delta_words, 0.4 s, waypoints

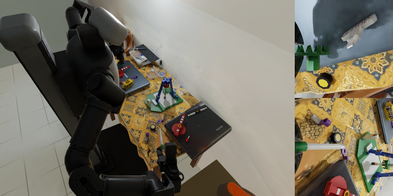R 83 853 409, -7 57 82, 100 2 7, 16. L -215 884 1227, 3 88 48, -22 -46 86, 15. Camera 959, 0 74 67, 100 0 0

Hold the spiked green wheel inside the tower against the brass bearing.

R right 0 close 16 L right 3 up 91 away 7 tipaway 2 cw 1 close 15
